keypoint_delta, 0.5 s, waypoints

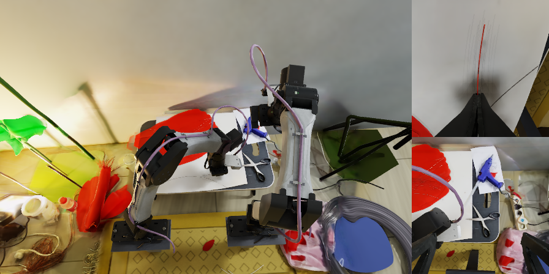R 196 581 458, -4 88 47, 100 1 7, 90. L 32 867 406, -1 100 -1, 18 -1 -98, 0. Camera 902, -1 83 56, 100 2 0

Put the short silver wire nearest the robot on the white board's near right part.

R500500500 L505510504499501500501501500
